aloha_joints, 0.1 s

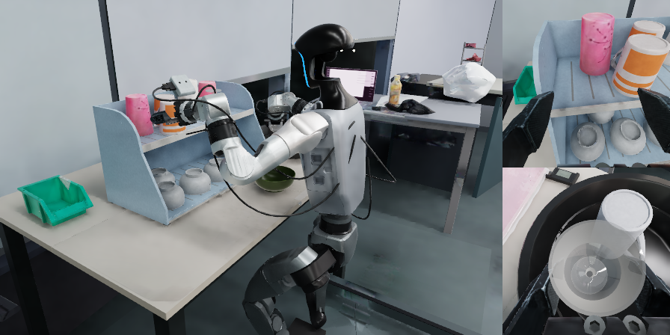R joints -51 -47 -1 30 81 40 -73, 366 -392 114, 34 -66 -67, -88 -48 2, 55. L joints -39 68 26 -18 -96 72 29, 354 229 287, 95 -16 -27, -16 -99 0, 83. Camera -343 922 528, 49 -78 -37, -85 -53 0
[-0.688, 1.179, 0.449, -0.321, -1.683, 1.257, 0.504, 1.00, -0.893, -0.820, -0.017, 0.529, 1.418, 0.697, -1.283, 0.66]

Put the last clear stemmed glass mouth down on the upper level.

[-0.729, 1.218, 0.458, -0.238, -1.724, 1.297, 0.365, 0.91, -0.752, -0.812, 0.001, 0.282, 1.390, 0.645, -1.348, 0.44]
